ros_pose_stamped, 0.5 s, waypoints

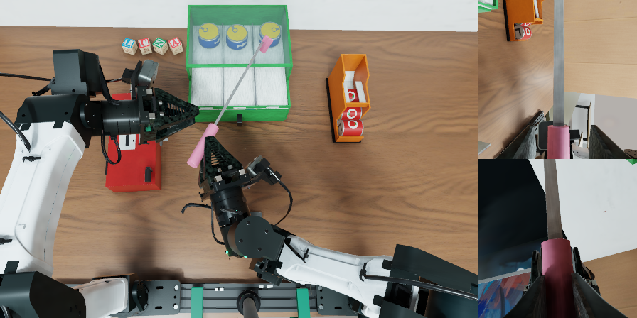R 272 79 274, 94 33 12, 2 30 -95, 19. L 321 114 288, 19 -94 -28, -1 -28 96, 37. Camera 72 39 785, 32 -2 -95, 0 -100 3
right_pose: {position: {x: 0.2716, y: 0.0785, z: 0.2739}, orientation: {x: -0.481, y: 0.454, z: -0.345, w: 0.666}}
right_gripper: {position: 0.0187}
left_pose: {position: {x: 0.3210, y: 0.1139, z: 0.2880}, orientation: {x: 0.798, y: 0.052, z: 0.080, w: 0.596}}
left_gripper: {position: 0.0370}

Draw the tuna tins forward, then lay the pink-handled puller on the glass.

right_pose: {position: {x: 0.2716, y: 0.0785, z: 0.2742}, orientation: {x: -0.480, y: 0.455, z: -0.344, w: 0.667}}
right_gripper: {position: 0.0000}
left_pose: {position: {x: 0.3323, y: 0.0638, z: 0.2732}, orientation: {x: 0.805, y: 0.043, z: 0.085, w: 0.586}}
left_gripper: {position: 0.0359}
